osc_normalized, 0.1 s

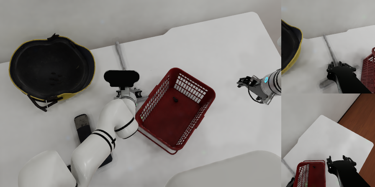R 295 -319 172, 26 -15 -95, -78 -62 -12, 61. L 458 20 16, 55 -16 -82, -27 -96 1, 32. Camera 123 71 821, 36 -10 -93, -27 -96 0

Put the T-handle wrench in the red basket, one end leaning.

[0.000, 0.000, 0.000, 0.000, 0.000, 0.000, -1.00, 0.002, 0.060, -0.001, 0.012, 0.031, 0.065, 0.28]
